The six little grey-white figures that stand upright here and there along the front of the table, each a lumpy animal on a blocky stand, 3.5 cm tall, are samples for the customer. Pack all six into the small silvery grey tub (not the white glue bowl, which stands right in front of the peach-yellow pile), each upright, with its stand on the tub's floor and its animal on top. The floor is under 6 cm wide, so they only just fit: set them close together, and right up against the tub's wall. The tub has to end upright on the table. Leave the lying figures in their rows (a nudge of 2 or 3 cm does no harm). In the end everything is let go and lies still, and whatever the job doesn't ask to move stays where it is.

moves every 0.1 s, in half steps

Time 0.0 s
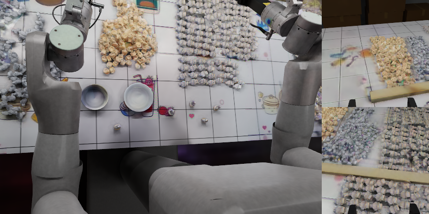C571 R603627363481557580597500522071e632620240 L494630357511525596599498489070e485629216

R517498501500504500500 L519502487497506503460
R532496501500506500500 L541504472492512508460
R548494501500510500500 L557504462491516509466
R555494500500510500500 L562504460489518510485
R555494500500510500500 L560506459489516510495
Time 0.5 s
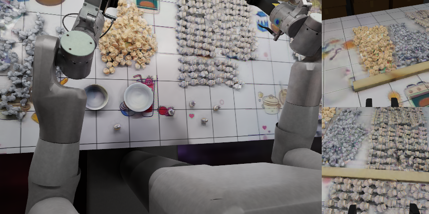C571 R611626364486556581599501517071e634620239 L504632351519532593598503479026e483628213

R563494497500512500500 L560502459491516511500
R567494497500514500500e526494492 L563504458489518510500
R570494496498514499500e527492493 L560502459491518509500
R572492495499514497500 L559502461491518509500
R571492492501514498500 L561506457489518510500
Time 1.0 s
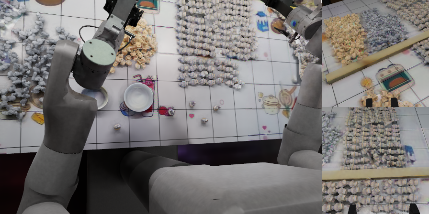C571 R629624363496557582600501505071e638619237 L521633339530544585592509463025e479627212

R568494491500512500500 L560502459491518511500
R568494489500514500500 L561502462491518511500
R569492487500514500500 L562504460491518511500
R566492485500512500500e528492486 L561500462491518509500
R566492484499514497500e531490485 L561502462490516509500
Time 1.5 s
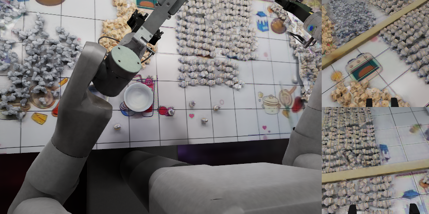C571 R645622360505557582600501493071e642618234 L536635328537555575585513448025e477627215

R572492482499514497500 L561502462491516509500
R567492482500512500500 L562502460491518509500
R558494482500512500500 L562504460491518509500
R549496483498510499500 L561504462491518509500
R544496485500510500500e522492486 L564504460490518509500
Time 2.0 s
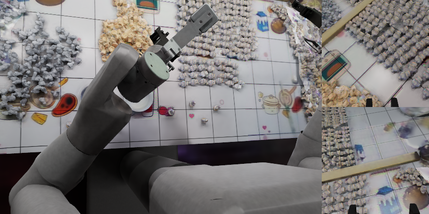C571 R660621356513557581598501483071e645617232 L552637318544564563575513435025e476625223

R536496488501508498500e524490485 L561506462489518510500e417434616
R529498489 L551512464490518517500e433428626
R521496492500504500500 L555514461489518519500e462434619
R513496495 L557520455489520519500e490444605
R503500497e518492495 L557518460493520516500e513458584
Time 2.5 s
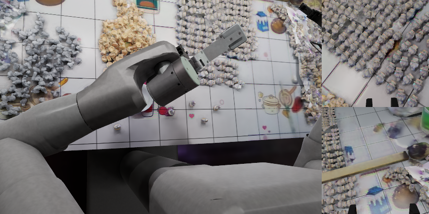C571 R665620354517557581598501479071e649616230 L566640307545574549563512423025e468613246

Re523488493 L557514466492518512500
R504500500 L559514465491518511500
L560516463491518511500e538470561
L559518465491518509500
Re522486495 L535510481497510507500
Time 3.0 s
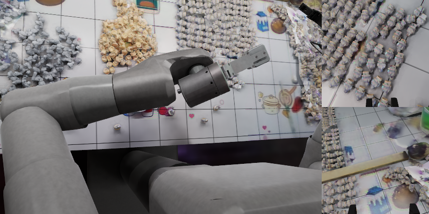C571 R665620354516557581598501479071e651614229 L580644298545582536550510414025e477608259

Re527484493 L535514476495510506500e528476536
R505502498 L547522468492514508500e538470543
L555524465491516509500
L537514477495510506500
Re527482493 L537518475495510506500e536472532
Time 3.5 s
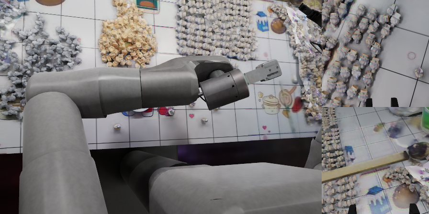C571 R665620354516557581598501479071e654612228 L591649290543587525540507409025e486604266

Re533478491 L547528468491514509500e546462540
R505500498 L552530466491518511500
L536520479495512506500
L530520483498508505500
Re527480493 L530524481495508506500e536462527
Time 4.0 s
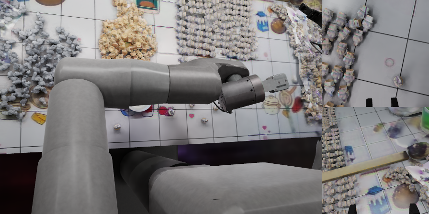C571 R665620354516557581598501479071e657610227 L601656283540591515530502405025e497598272

Re530476492 L531522479494508504500e536450532
R505500498 L520514496500506504500
L514514493499506506500
L514512489498506504500e524468515
Re524480495 L510506493e517458521
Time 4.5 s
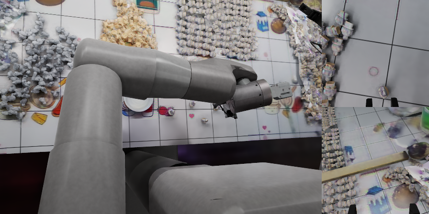C571 R665620354517557581598501479071e660608226 L606659279538592510525500403025e504590276

Re527478494 L504506500501504503500
R503500497 L507508499
R500502500 L511508496499504502500
L510510493499506502500e521470512
L506506496e517466512
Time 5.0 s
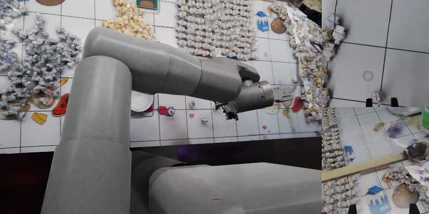C571 R665620354517557581598501479071e663606226 L608661277538592507522499402025e507586278

Re517484497 L500502504
Re516486498
hold
hold
hold
hold
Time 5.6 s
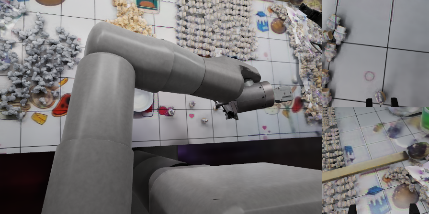C571 R665620354517557581598501479071e665604225 L608661278537593508521500402025e508583279

hold
hold
hold
hold
L499520502
L499540502
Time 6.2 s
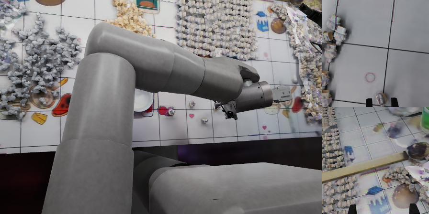C571 R665620354517557581598501479071e665604225 L608664278537592508521500402025e508584279

L496540500
L497530497
L501518498
L501512498
L500506500500500500482
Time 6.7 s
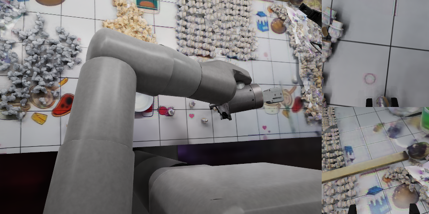C571 R665620354517557581598501479071e665604225 L608669278537593508521500402021e509586278

L498504499500500500482
L501502498500500500489
hold
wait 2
L498488499
L498474499
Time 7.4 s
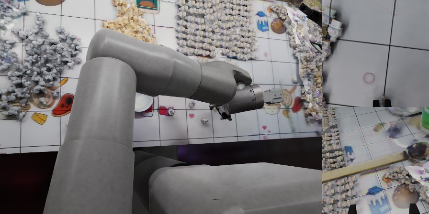C571 R665620354517557581598501479071e665604225 L608668278536593508521500402007e508585278

L496460500500506500500
L491452500500512500500
L475458498500518500500
L463468494503524499500
L442484492502522501500
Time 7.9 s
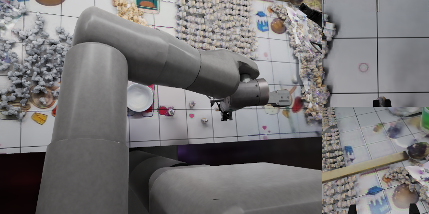C571 R665620354517557581598501479071e665604225 L602659275537593502506499400007e503578281

L430494486502522501500e441452513
L447500492502514501500e459460508
L445500495502512501500
L435498489500514500500
L424500488499514502500
